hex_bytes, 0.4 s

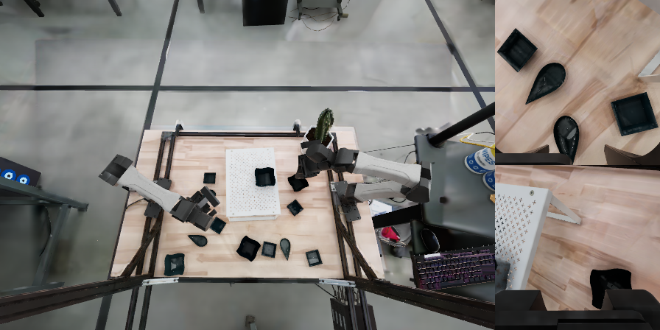R 237 897 324, -48 84 24, 86 39 34, 21. L -224 970 169, 16 94 31, 66 13 -74, 73. Camera 1051, 0 92 39, 100 0 0

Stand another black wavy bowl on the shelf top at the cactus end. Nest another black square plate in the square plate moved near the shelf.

7329E08037BB8AE6F9A527B59E475A82C97A65506E
